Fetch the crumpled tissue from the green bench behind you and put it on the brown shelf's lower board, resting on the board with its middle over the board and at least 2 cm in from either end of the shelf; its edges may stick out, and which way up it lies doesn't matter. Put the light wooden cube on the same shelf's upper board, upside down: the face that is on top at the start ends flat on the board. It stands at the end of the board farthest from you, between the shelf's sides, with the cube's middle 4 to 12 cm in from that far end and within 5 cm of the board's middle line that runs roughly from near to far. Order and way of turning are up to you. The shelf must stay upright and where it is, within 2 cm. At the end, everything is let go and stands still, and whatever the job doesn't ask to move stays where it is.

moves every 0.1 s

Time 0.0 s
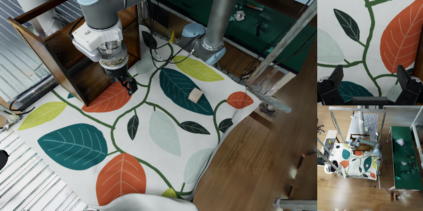C561 R470644345502600502579499438087

R507502502499496501500
R515504504498491503500
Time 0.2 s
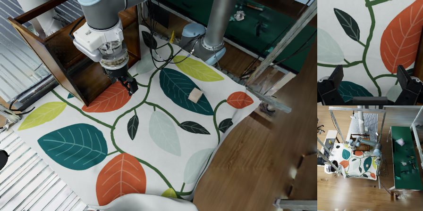C561 R471645345502600501580499440087

R529507509495483504500
R538508511493478505500
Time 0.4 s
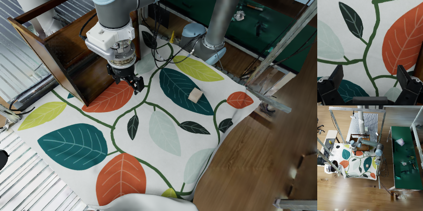C561 R477647347499600498586500449087

R547511514490473504500
R550511514489471504500
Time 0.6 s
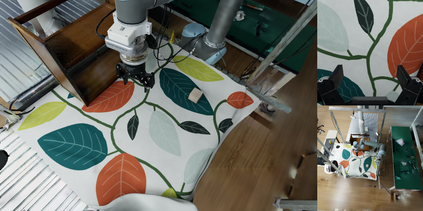C561 R485649349497600492594500465087

R552512516489470503500
R551512516489470503500
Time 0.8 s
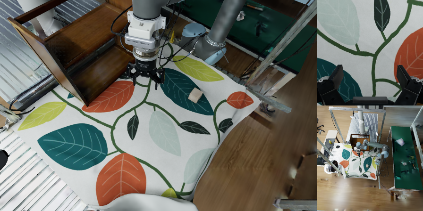C561 R495651352498599485599500483087

R551513516488471501500
R551512515488471500500
